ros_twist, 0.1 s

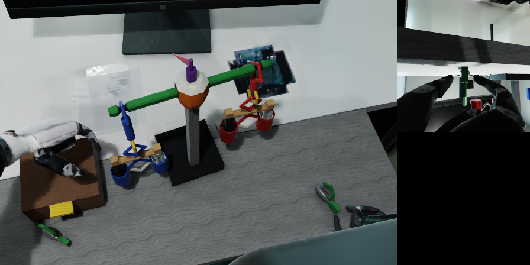R 317 -264 17, 80 32 -51, -37 93 0, 25, tips 3 88 173, 5 137 185, -7 91 119, -27 92 121, -46 95 119. L 474 211 149, -38 -51 -77, 81 -59 -1, 45, tips 14 96 165, 16 164 170, 22 103 108, 41 105 108, 58 110 104. Camera 107 80 868, 47 -10 -88, -20 -98 0

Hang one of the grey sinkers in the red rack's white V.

right_twist: {linear: {x: 0.038, y: 0.013, z: -0.014}, angular: {x: 0.01, y: -0.01, z: -0.02}}
right_gripper: {position: 0.024}
right_thumb: {thumb_x: 0.000, thumb_y: 0.000, thumb_z: 0.000}
right_index: {index_x: 0.000, index_y: 0.000, index_z: 0.000}
right_middle: {middle_x: 0.000, middle_y: 0.000, middle_z: 0.000}
right_ring: {ring_x: 0.000, ring_y: 0.000, ring_z: 0.000}
right_little: {little_x: 0.000, little_y: 0.000, little_z: 0.000}
left_twist: {linear: {x: -0.139, y: 0.086, z: -0.035}, angular: {x: 0.92, y: -0.47, z: -0.21}}
left_gripper: {position: 0.025}
left_thumb: {thumb_x: 0.000, thumb_y: 0.000, thumb_z: 0.000}
left_index: {index_x: 0.000, index_y: 0.000, index_z: 0.000}
left_middle: {middle_x: 0.000, middle_y: 0.000, middle_z: 0.000}
left_ring: {ring_x: 0.000, ring_y: 0.000, ring_z: 0.000}
left_little: {little_x: 0.000, little_y: 0.000, little_z: 0.000}
